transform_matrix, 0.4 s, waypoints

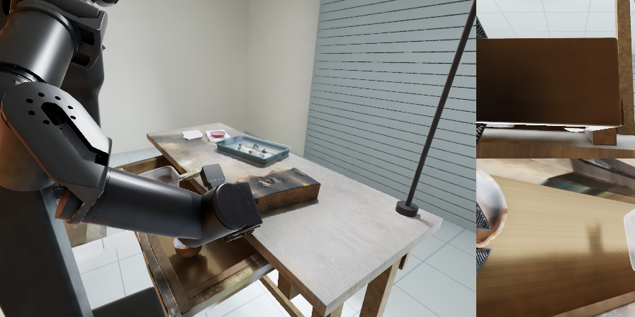R 217 -291 -67, -14 69 -71, 99 9 -11, 16. L 54 206 -107, 97 9 -20, 20 3 98, 73. Camera 60 -835 390, 42 82 -38, 89 -46 0
right matrix: 0.008 0.990 -0.140 0.217 0.722 0.091 0.686 -0.291 0.692 -0.106 -0.714 -0.067; gripper: 0.016
left matrix: -0.094 0.203 0.975 0.054 0.996 0.025 0.091 0.206 -0.006 0.979 -0.204 -0.107; gripper: 0.073

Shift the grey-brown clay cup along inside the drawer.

right matrix: 0.003 0.990 -0.144 0.210 0.722 0.097 0.685 -0.238 0.692 -0.106 -0.714 -0.066; gripper: 0.000
left matrix: -0.094 0.211 0.973 0.050 0.996 0.025 0.090 0.206 -0.006 0.977 -0.212 -0.109; gripper: 0.032
